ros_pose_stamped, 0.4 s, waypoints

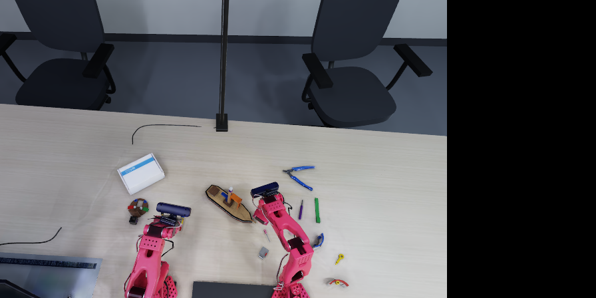R 195 -107 39, 1 -1 -100, 83 -55 1, 3. L 163 174 92, 47 -4 -88, -9 -100 0, 18. Camera -105 24 878, 57 0 -82, 4 -100 3
right_pose: {position: {x: 0.1953, y: -0.1071, z: 0.0390}, orientation: {x: 0.882, y: 0.472, z: -0.001, w: 0.007}}
right_gripper: {position: 0.0029}
left_pose: {position: {x: 0.1634, y: 0.1745, z: 0.0917}, orientation: {x: 0.969, y: -0.045, z: 0.243, w: 0.009}}
left_gripper: {position: 0.0182}

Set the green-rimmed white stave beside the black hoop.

right_pose: {position: {x: 0.1951, y: -0.1089, z: 0.0386}, orientation: {x: 0.883, y: 0.469, z: -0.006, w: 0.007}}
right_gripper: {position: 0.0179}
left_pose: {position: {x: 0.1657, y: 0.1980, z: 0.0866}, orientation: {x: 0.960, y: -0.041, z: 0.277, w: -0.022}}
left_gripper: {position: 0.0270}
